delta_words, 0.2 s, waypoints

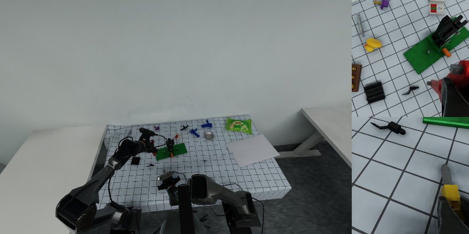R -90 967 317, -30 65 70, 92 -1 40, 14. L -160 714 411, 23 84 50, 91 -1 -40, 10. Camera 984, -2 75 66, 100 3 0

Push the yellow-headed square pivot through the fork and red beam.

R up 1 tipaway 0 close 14 L right 0 tipaway 0 close 10
